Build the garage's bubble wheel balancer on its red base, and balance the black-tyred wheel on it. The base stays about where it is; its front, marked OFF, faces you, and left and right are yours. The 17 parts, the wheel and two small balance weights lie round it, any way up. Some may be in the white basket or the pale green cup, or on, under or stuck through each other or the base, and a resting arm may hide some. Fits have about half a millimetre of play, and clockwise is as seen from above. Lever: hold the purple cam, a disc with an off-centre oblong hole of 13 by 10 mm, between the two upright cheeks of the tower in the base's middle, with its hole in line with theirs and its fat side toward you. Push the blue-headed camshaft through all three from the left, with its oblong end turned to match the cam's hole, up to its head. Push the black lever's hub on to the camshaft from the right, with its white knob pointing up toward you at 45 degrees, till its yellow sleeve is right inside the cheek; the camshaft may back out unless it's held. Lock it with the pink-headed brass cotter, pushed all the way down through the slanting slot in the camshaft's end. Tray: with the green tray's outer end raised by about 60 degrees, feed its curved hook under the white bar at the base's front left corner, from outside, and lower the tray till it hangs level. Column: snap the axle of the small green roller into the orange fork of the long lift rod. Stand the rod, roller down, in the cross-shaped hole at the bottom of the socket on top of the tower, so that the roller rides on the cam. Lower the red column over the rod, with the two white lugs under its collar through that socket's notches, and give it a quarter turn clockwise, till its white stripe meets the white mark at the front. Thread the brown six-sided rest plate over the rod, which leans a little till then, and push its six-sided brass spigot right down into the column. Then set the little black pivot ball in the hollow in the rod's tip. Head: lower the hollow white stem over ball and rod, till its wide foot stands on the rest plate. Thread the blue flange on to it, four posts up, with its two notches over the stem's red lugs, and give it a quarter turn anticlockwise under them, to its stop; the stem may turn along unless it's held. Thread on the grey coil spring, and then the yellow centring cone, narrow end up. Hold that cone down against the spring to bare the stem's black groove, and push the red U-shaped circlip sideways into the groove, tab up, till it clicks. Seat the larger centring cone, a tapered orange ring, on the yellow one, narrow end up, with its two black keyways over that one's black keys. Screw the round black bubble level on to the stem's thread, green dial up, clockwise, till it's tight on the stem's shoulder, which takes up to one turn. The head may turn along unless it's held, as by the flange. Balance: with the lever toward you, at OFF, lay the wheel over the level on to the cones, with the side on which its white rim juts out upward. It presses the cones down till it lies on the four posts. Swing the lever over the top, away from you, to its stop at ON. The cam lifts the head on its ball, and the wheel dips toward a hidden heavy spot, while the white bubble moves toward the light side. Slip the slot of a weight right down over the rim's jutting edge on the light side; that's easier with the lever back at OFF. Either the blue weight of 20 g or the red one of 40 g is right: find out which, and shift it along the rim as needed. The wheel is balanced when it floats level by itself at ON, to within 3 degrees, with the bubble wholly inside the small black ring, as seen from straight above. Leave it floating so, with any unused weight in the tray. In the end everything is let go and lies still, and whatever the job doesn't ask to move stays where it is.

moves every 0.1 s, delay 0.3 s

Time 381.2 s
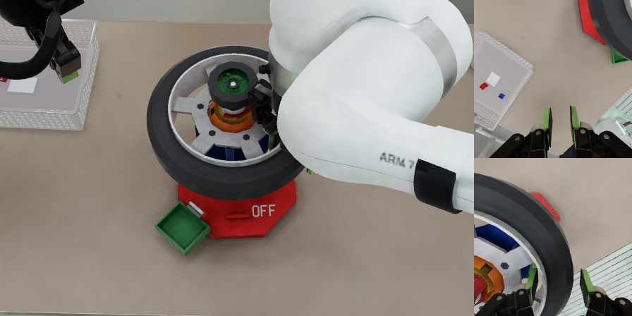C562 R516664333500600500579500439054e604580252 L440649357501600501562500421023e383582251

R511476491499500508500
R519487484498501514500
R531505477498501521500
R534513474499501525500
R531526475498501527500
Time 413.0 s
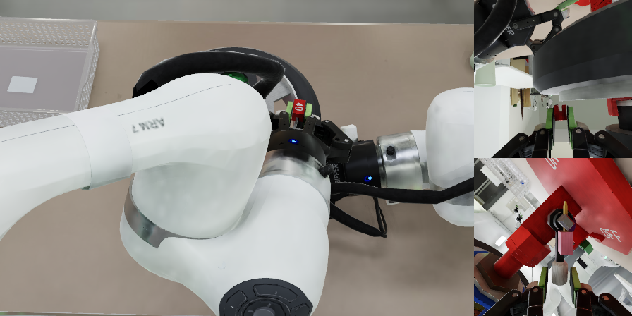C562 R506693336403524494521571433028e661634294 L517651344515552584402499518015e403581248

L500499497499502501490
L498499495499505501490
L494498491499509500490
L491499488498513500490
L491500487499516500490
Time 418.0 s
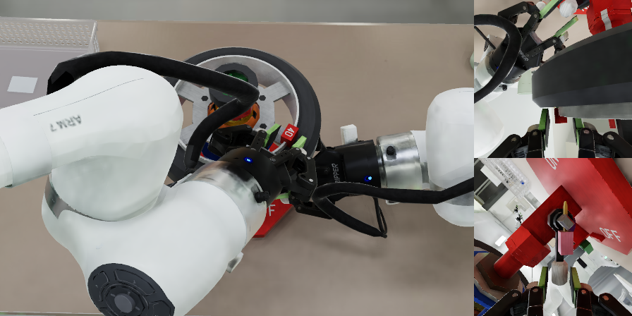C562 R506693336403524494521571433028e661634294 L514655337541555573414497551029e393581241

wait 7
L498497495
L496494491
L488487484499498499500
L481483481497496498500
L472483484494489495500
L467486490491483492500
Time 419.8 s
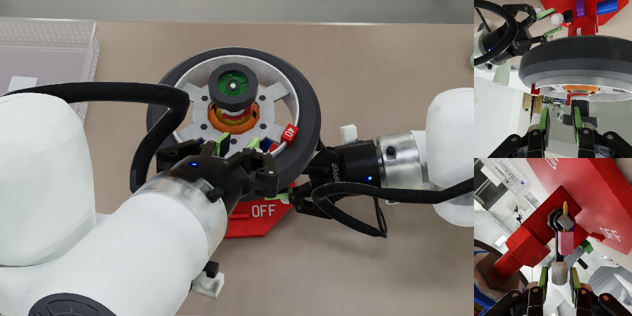C562 R506693336403524494521571433028e661634294 L493645330523563574403520514029e376586228

L461499520491477490500
L462500520492476490500
L461501520492476491500
L461501521492476491500
L462501523492476491500
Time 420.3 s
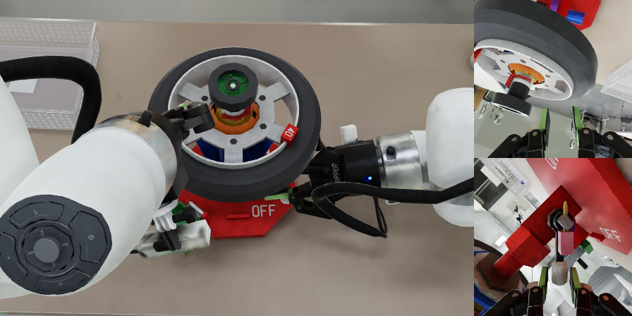C562 R506693336403524494521571433028e661634294 L473645339506572569411535471029e374587226

L463504523492475492500
L464505523493475492500
L464506523494475492500
L462507523494475492500
L462508524494474493500
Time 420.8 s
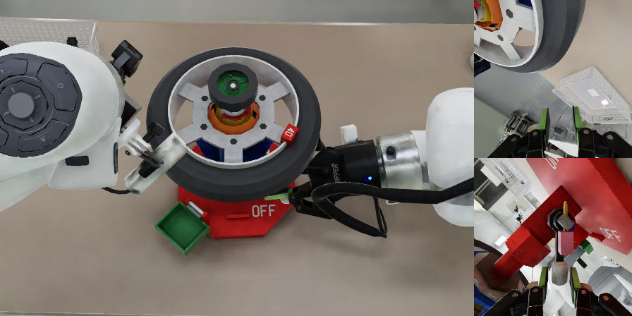C562 R506693336403524494521571433028e661634294 L450648351487583554445539426029e378586227

L464508524494474493500
L465510524494474493500
L464511524494475493500
L464513524494474494500
L464515524495474495500
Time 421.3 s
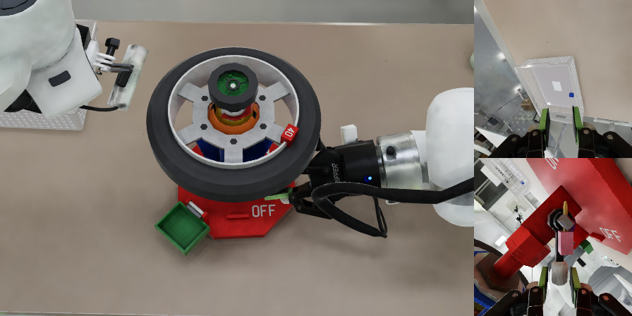C562 R506693336403524494521571433028e661634294 L431653361479591536488534407029e385583235

L465516524495474495500
L465518523495473495500
L465520523494474495500
L467523523494474496500
L469526522495473496500
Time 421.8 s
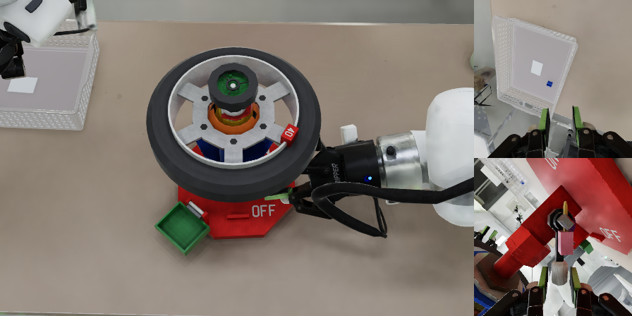C562 R506693336403524494521571433028e661634294 L412662372476596515538523410029e392581250

L469527522495473497500
L472531520495474497500
L473533520494474497500
L476537517494473497500
L477538516495473497500
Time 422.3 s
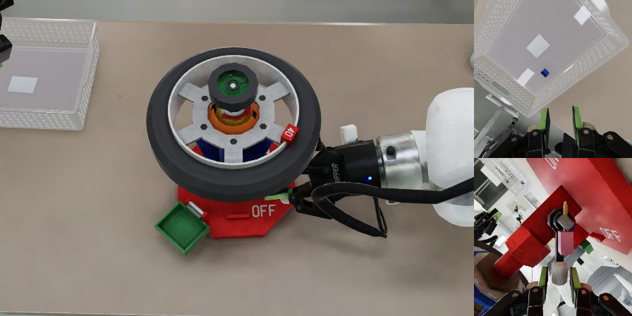C562 R506693336403524494521571433028e661634294 L395677382482598493578510438029e396584271

L482539513495475497500
L485540511495475498500
L489530509496482499500
L493519507497489499500
L497504503499495500500
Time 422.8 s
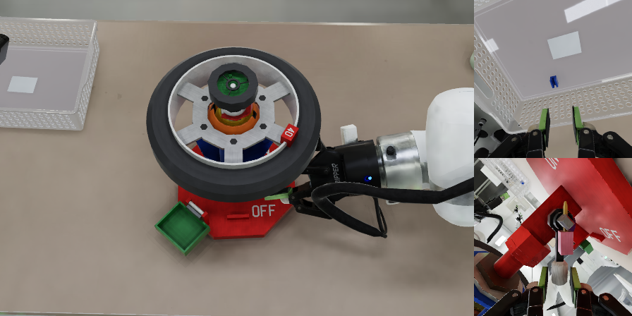C562 R506693336403524494521571433028e661634294 L385700388496597476599500485029e398591291

L497500501
L497500501
L497500501
L497500501
L498500501
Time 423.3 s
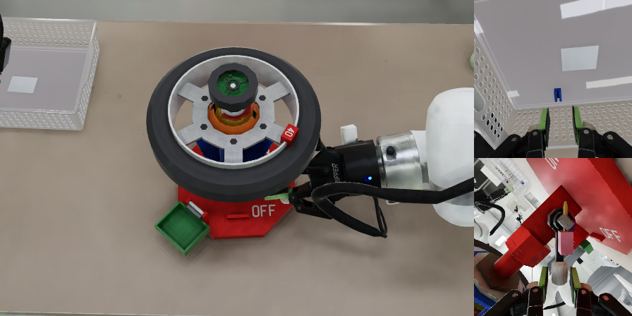C562 R506693336403524494521571433028e661634294 L384703389499596474600499491029e398595297

hold
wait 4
L500505499
L499509498
L499519496
L499524494
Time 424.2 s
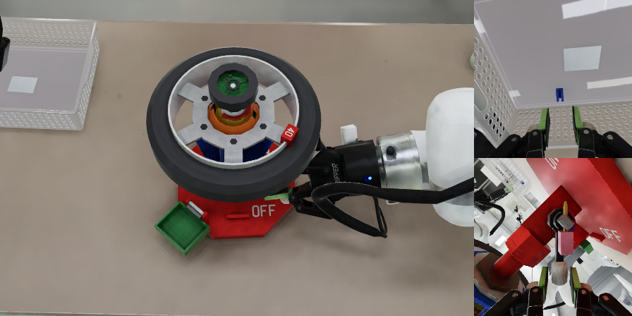C562 R506693336403524494521571433028e661634294 L383704389498597474600499491029e398595297

L500523494
L501518495
L501509497
L501506498
L501503499501500499471
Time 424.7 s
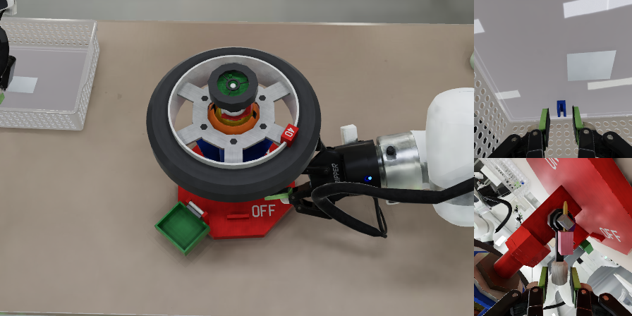C562 R506693336403524494521571433028e661634294 L383714387498596474600500491029e398596298

L501502500501500499471
L501501499500500499473
L501499499500500499482
L501499499500500499488
L501499500500500499488
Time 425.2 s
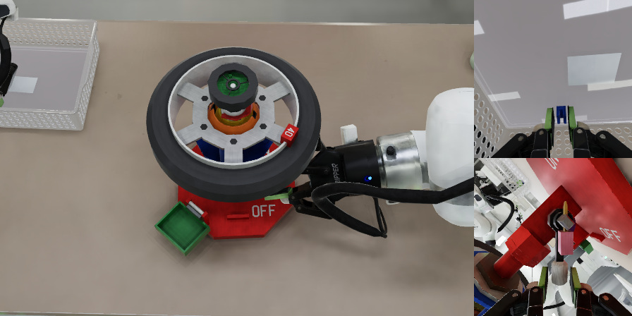C562 R506693336403524494521571433028e661634294 L383715387498597474600500491012e398596298

L500500499500500500488
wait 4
L500495500
L500490500
L500477500
L500468500
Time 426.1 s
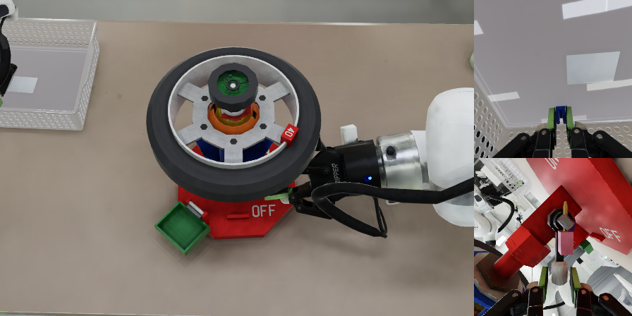C562 R506693336403524494521571433028e661634294 L383714386499597475600499491012e397595297

L502461498500497500490
L504461495501494499490
L512461487503486498490
L520461481504479496490
L527465471504477496490
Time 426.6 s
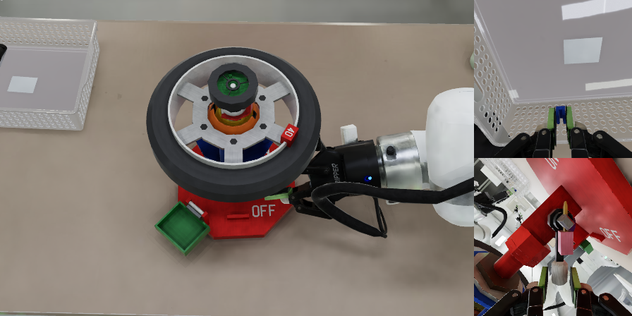C562 R506693336403524494521571433028e661634294 L384696385501597477600499499012e396590287

L529470467504475496490
L533477464502474496490
L535480463502474496490
L536486462500474496490
L538489461500473497490
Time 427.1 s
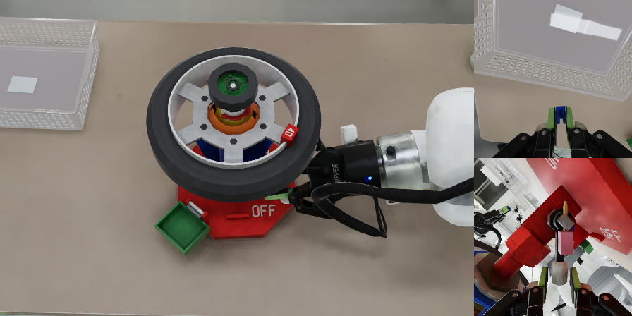C562 R506693336403524494521571433028e661634294 L397680372515598486591491540012e393583267

L537493461499474497490
L538495462498474498490
L538499463497473498490
L538501465497474499490
L539504466497474499490
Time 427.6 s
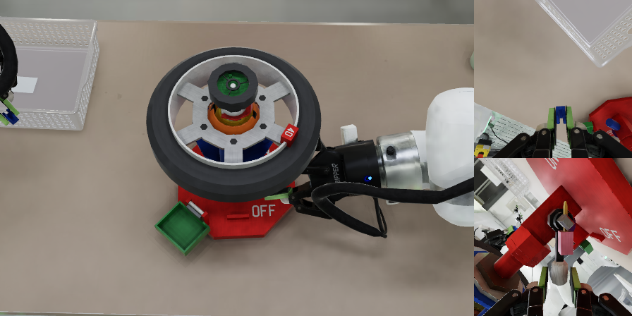C562 R506693336403524494521571433028e661634294 L418674349526596495556489582012e389582237

L539506467497473499490
L539510470497474499490
L539512472498474500490
L540515476498473500490
L541517477498473500490
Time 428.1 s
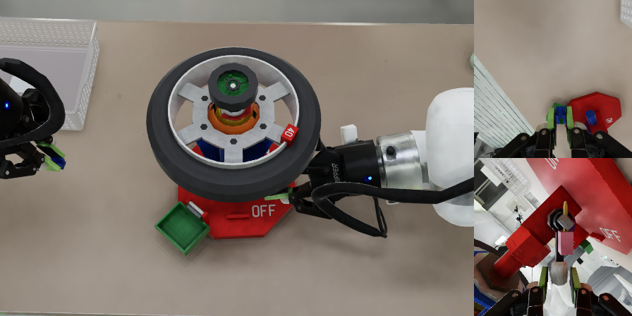C562 R506693336403524494521571433028e661634294 L437676333528596502515494599012e389587219

L540520482498474499490
L539522486499474500490
L538526492499474500490
L538528496500474500490
L534529503501474499490
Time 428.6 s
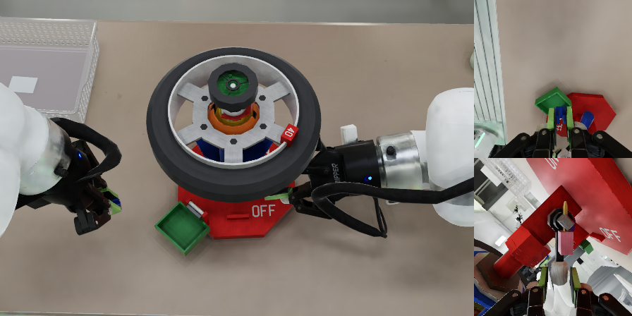C562 R506693336403524494521571433028e661634294 L458687322524596513460498592012e395591211

L530529507501475499490
L522521506501483499490
L515513505500490500490e528503504
L506504503500495500490e518506494
L503501500
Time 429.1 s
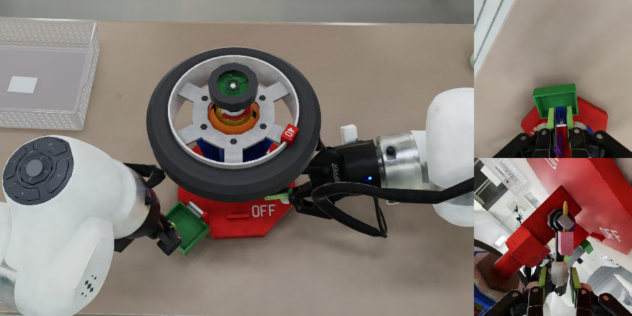C562 R506693336403524494521571433028e661634294 L472701323518596522427498568012e405589215

L502498499
hold
L502500499
L502500499
hold
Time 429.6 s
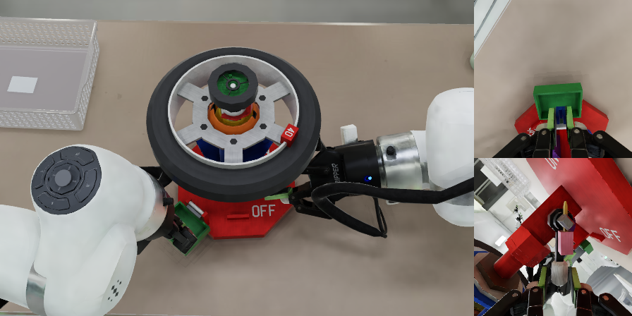C562 R506693336403524494521571433028e661634294 L473702323516596523425497566012e410590216

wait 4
L500502500
L500504500
L500508500
L500510500501500499490e511503498
L500511501e513504497
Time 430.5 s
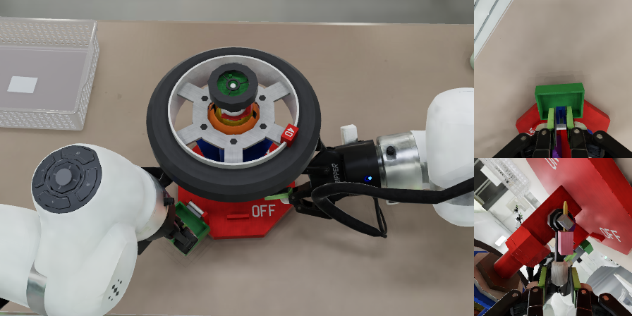C562 R506693336403524494521571433028e661634294 L474703323517596522425498566012e411590216

L499510501
L500508501501500499490
L500507501
L499504501e506502498
Le507505493
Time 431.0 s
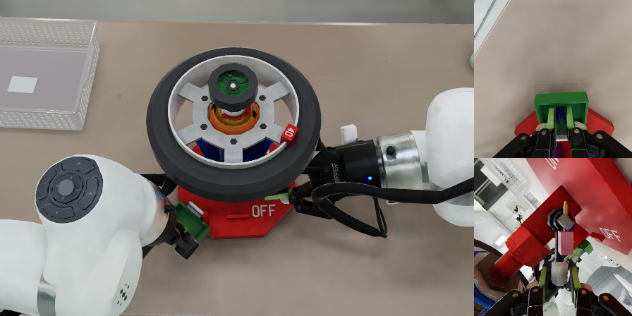C562 R506693336403524494521571433028e661634294 L474707323519596523425499566012e414590217

hold
hold
L500500501500500500514
L500500501500500500512
L500500500500500500512
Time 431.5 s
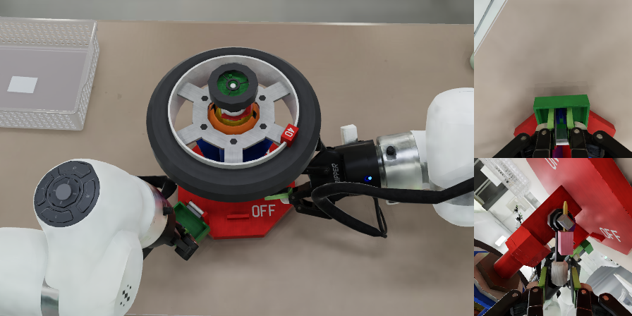C562 R506693336403524494521571433028e661634294 L474708323519595523425499566012e415590217

L500501500500500501505
hold
hold
hold
hold
